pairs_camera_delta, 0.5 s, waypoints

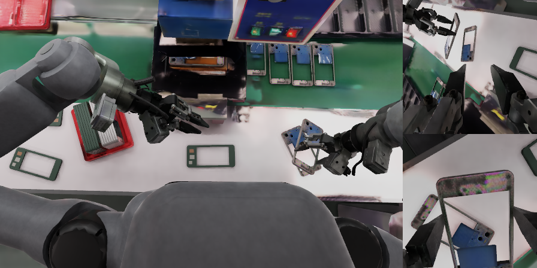R 307 65 743, -33 30 90, -85 -50 -15, 76. L 0 -14 602, 77 33 54, -63 48 61, 28. Camera 880, 0 -18 -98

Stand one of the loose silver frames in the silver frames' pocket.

R: position x=-161 y=-32 z=-67 rotation rx=+1.1 ry=-22.1 rz=-14.2 grip=-10 | L: position x=+1 y=-1 z=+0 rotation rx=-0.1 ry=+0.0 rz=+0.1 grip=-1
